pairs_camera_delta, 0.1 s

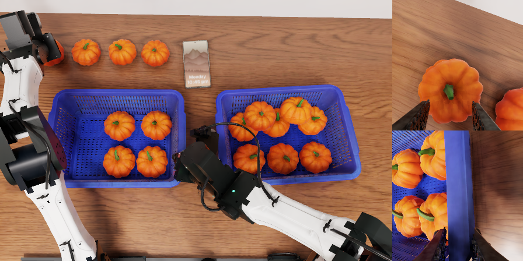R -38 69 824, -51 -23 83, 81 20 55, 17. L -430 -235 940, -23 -35 91, 93 -34 11, 36. Camera 896, 1 -35 -94

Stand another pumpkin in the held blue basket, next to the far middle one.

R: position x=+2 y=+4 z=+6 rotation rx=-0.2 ry=+0.0 rz=+0.1 grip=-17 | L: position x=-8 y=-15 z=+12 rotation rx=+1.0 ry=-2.1 rz=+3.3 grip=+1
